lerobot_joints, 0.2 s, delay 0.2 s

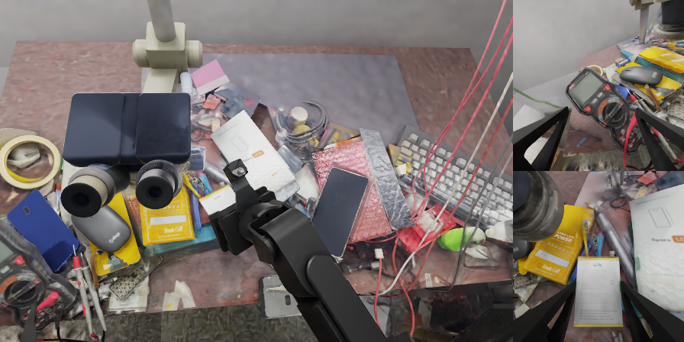R joints -28 20 34 -85 -40 -1 61, 510 -102 81, 46 41 -79, 48 -86 -16, 65. L joints -15 -13 -3 115 -7 -1 -29, 378 236 124, 94 1 -33, -11 -94 -33, 99. Camera 353 -79 634, 38 -13 -91, -9 -99 11
{"right_j1.pos": -27.7, "right_j2.pos": 20.0, "right_j3.pos": 33.6, "right_j4.pos": -84.7, "right_j5.pos": -40.2, "right_j6.pos": -1.1, "right_j7.pos": 60.7, "right_grip.pos": 65, "left_j1.pos": -15.4, "left_j2.pos": -13.1, "left_j3.pos": -2.6, "left_j4.pos": 115.3, "left_j5.pos": -7.0, "left_j6.pos": -1.3, "left_j7.pos": -29.4, "left_grip.pos": 99}

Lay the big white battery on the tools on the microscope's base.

{"right_j1.pos": -32.1, "right_j2.pos": 17.2, "right_j3.pos": 35.6, "right_j4.pos": -76.4, "right_j5.pos": -40.9, "right_j6.pos": 3.1, "right_j7.pos": 58.6, "right_grip.pos": 60, "left_j1.pos": -15.4, "left_j2.pos": -13.1, "left_j3.pos": -2.6, "left_j4.pos": 115.3, "left_j5.pos": -7.0, "left_j6.pos": -1.3, "left_j7.pos": -29.4, "left_grip.pos": 99}
